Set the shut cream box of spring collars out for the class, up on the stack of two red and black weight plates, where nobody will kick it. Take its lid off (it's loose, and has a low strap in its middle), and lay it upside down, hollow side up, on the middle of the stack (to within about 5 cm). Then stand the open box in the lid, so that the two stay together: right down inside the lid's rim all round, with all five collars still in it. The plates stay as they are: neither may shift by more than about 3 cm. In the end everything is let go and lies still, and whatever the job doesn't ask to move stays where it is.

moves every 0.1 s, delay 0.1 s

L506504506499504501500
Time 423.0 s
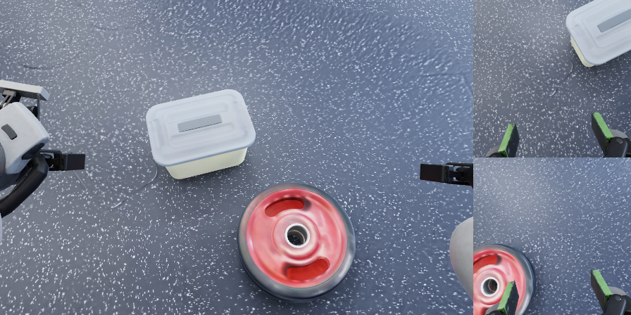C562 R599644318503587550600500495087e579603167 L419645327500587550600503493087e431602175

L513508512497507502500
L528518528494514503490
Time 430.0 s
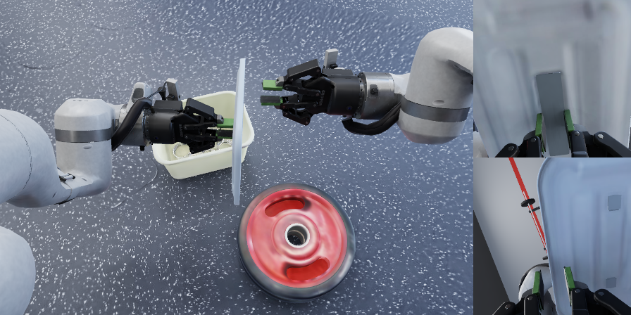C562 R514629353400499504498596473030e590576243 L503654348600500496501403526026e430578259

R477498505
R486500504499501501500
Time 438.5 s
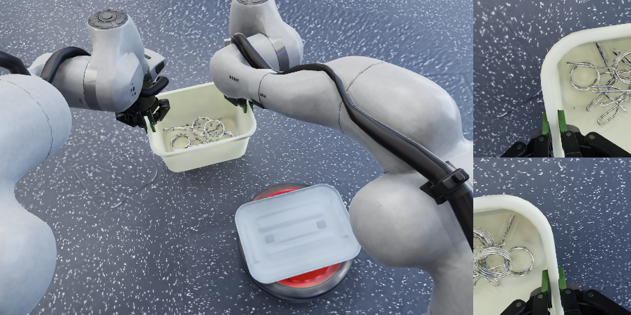C562 R511690390500600500597500525012e565598284 L447691373500600501597500525012e433579263

R529459466 L530459466
R533465460 L534465460
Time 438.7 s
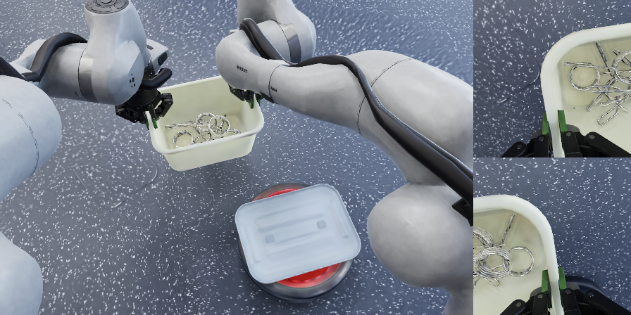C562 R516680384500600500597500525012e567592277 L452681368500600500597500525012e433577255

R537477454 L538477454
R539485453 L539485453
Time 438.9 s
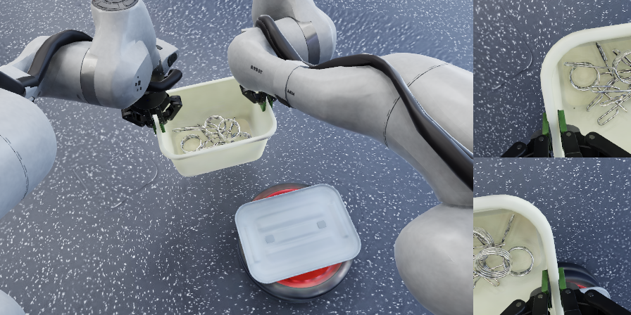C562 R525673374500600499597500525012e571584265 L461674357500600500597500525012e433575245

R540493452 L540493452
R540497452 L540497452
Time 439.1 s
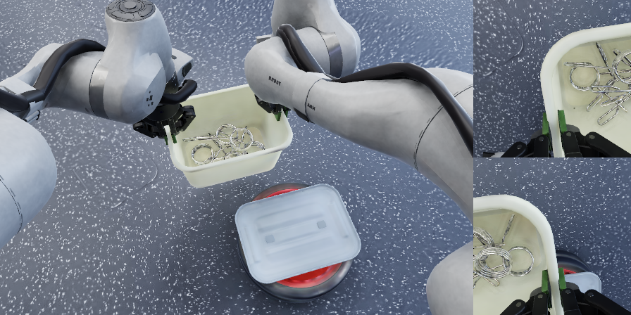C562 R531672366500600499597500525012e574580257 L467672350500600500597500525012e433575239

R540498452 L540498452
R540498452 L540499452
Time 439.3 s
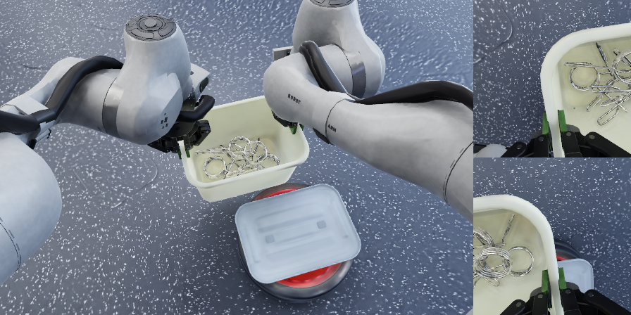C562 R542672354500600499597500525012e576576243 L478672338500600500597500525012e432575231

R539498452 L540498452
R539498452 L539498452
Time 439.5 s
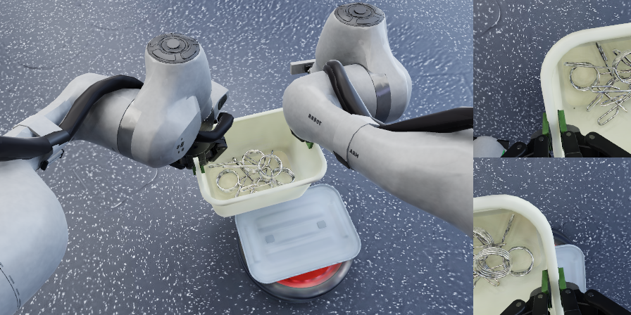C562 R548671347500600499597500524012e578575234 L484672331500600500597500525012e432575227

R539500452 L539501452
R540502452 L540503452
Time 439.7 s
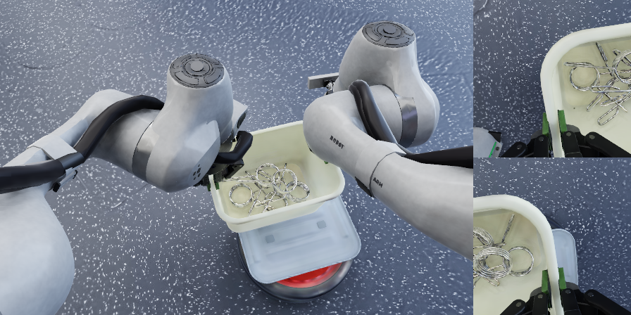C562 R558672335500600499597500524012e580575220 L494672319500600500597500525012e431576221

R536510457 L536511456
R532516462 L532517461
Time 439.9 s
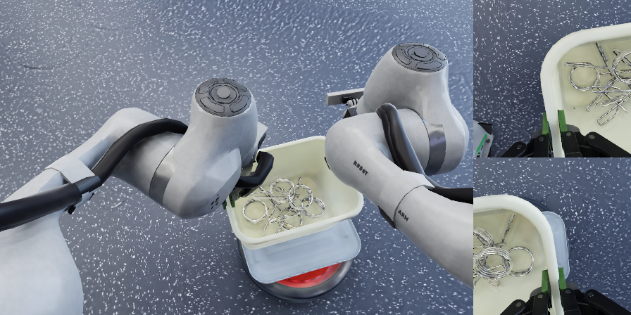C562 R564673328500600499597501524012e581576213 L500673311499600500597500525012e431576219

R519520479 L519522478
R509520492 L509522491
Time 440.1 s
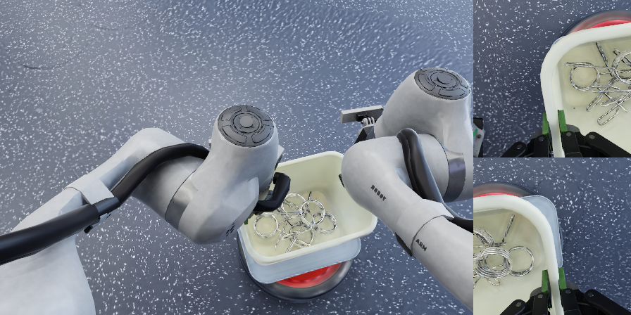C562 R570677320499600499597501524012e581578206 L506678304499600500597501525012e431577218

R502514502 L502516501
R501510502 L501511500
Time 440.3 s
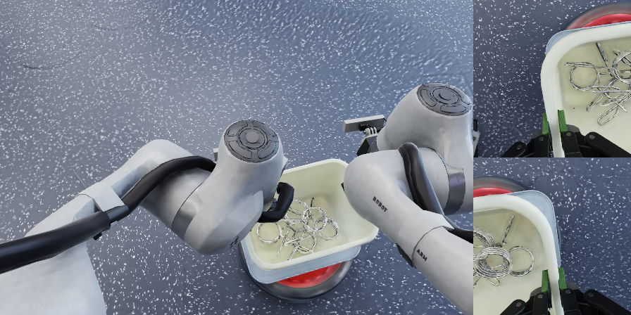C562 R571682319499600499597501524012e582578205 L507683303500600500597500525012e432576219

R501502501501501499536 L501503499500501499536
R501500501501501499536 L501501500501501499536
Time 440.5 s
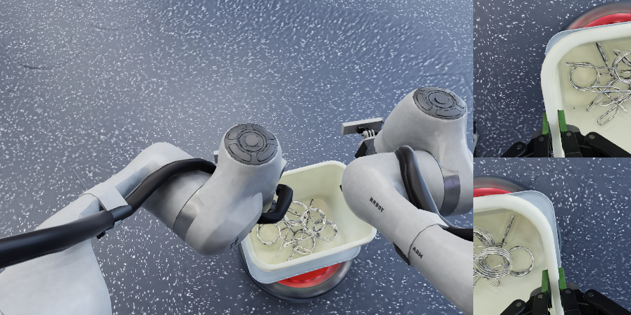C562 R571683319499600499597501524013e581578206 L507684303500600500597500525012e432576220

R501500500500500499534 L501501500500500499535
R502500498499500500525 L501501499500500500526
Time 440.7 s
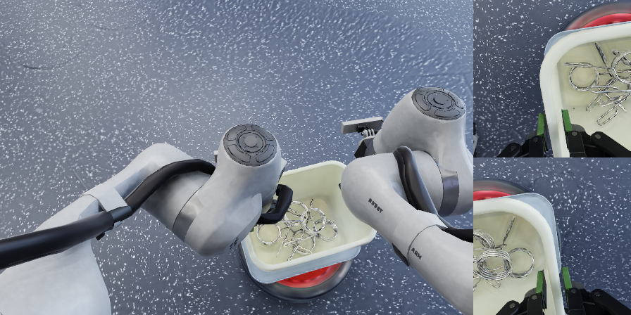C562 R571683320500600500597500524028e581578206 L507684303500600501597500525026e432576219

R502500499500500500515 L501500499500500500517
R501500500500500500506 L501500499500500500508
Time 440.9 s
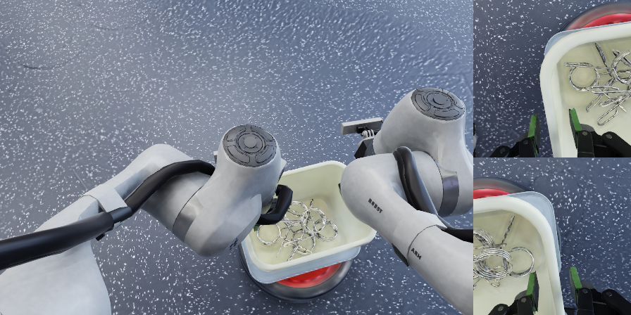C562 R571683320500600500597500524045e581578206 L507684303500600501597500525044e432576219

hold
hold
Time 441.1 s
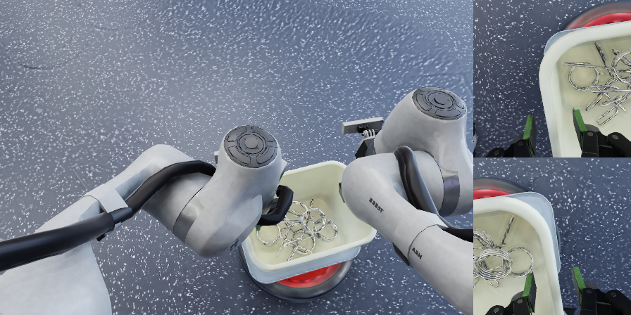C562 R571683320500600500597500524048e581578206 L507684303500600501597500525048e432576219

R501491499 L500491500
R501481500 L500481500
R501462500 L499463499
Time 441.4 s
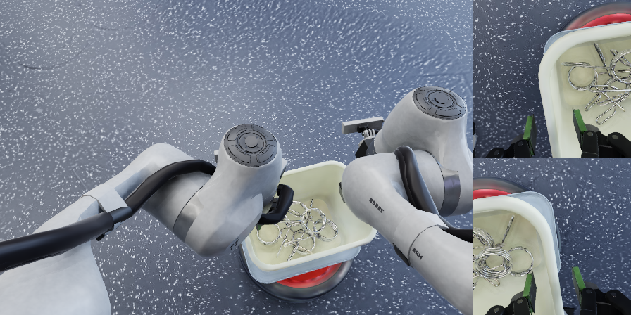C562 R571681320500600500597500524048e581578205 L508682303500600501597499525048e432577218

R500451499 L499452499
R500458499 L499458499
